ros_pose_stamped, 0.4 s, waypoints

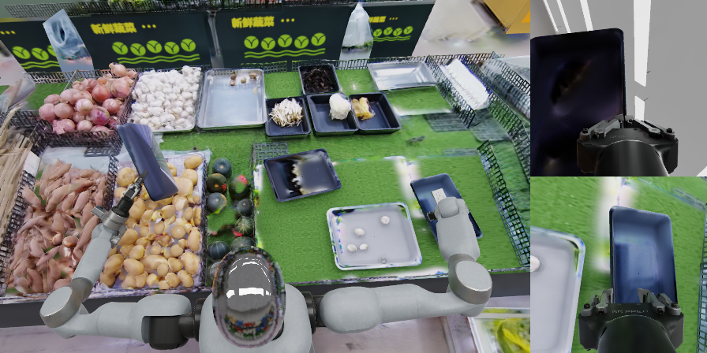R 422 -806 94, 34 -35 -87, 9 -91 40, 43. L 558 404 355, 67 -58 46, -61 -8 79, 3. Camera -128 -30 1363, 53 -2 -85, -6 -100 -1
right_pose: {position: {x: 0.4218, y: -0.8065, z: 0.0936}, orientation: {x: 0.964, y: 0.080, z: 0.158, w: 0.196}}
right_gripper: {position: 0.0433}
left_pose: {position: {x: 0.5581, y: 0.4045, z: 0.3553}, orientation: {x: 0.511, y: 0.098, z: 0.529, w: 0.670}}
left_gripper: {position: 0.0028}

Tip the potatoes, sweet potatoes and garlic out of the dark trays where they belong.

right_pose: {position: {x: 0.4214, y: -0.8068, z: 0.0935}, orientation: {x: 0.965, y: 0.078, z: 0.160, w: 0.193}}
right_gripper: {position: 0.0440}
left_pose: {position: {x: 0.5444, y: 0.3282, z: 0.3547}, orientation: {x: 0.606, y: -0.090, z: 0.527, w: 0.588}}
left_gripper: {position: 0.0000}
